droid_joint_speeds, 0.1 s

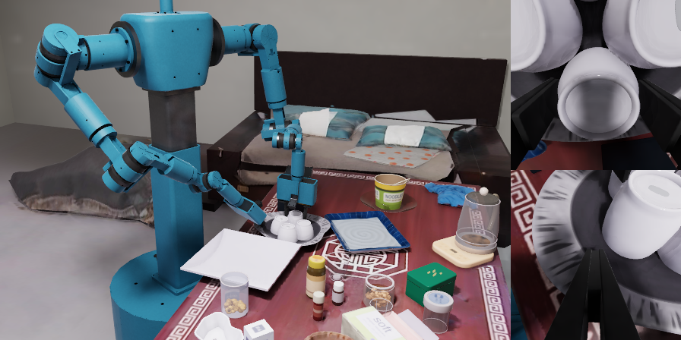R joints 137 -102 -32 62 29 -16 -145, 273 177 47, 5 67 -74, 100 -7 0, 0. L joints -95 -80 143 -102 -11 100 12, 337 291 59, -6 4 -100, -92 -40 4, 62. Torso joints 188. Base. Camera 1496 -1003 875, -68 64 -34, 68 73 0

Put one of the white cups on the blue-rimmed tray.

[0.00, 0.00, 0.00, 0.00, 0.00, 0.00, 0.00, 1.00, -0.06, 0.03, -0.19, -0.39, -0.08, 0.42, -0.32, 0.23, 0.000, 0.000, 0.000, 0.00]
